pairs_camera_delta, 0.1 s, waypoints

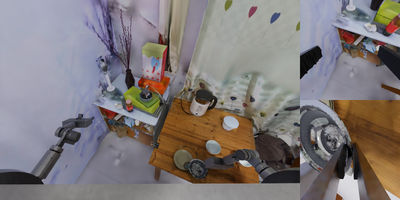R 402 489 930, -35 62 70, 94 23 27, 9. L -504 145 1036, 3 -13 99, 100 -2 -4, 96. Base. Camera 1104, -1 -66 -75

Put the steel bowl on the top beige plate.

R: position x=-78 y=-55 z=+45 rotation rx=+0.8 ry=+1.5 rz=+5.1 grip=-9 | base forward=+0 left=+0 turn_left=+0.3
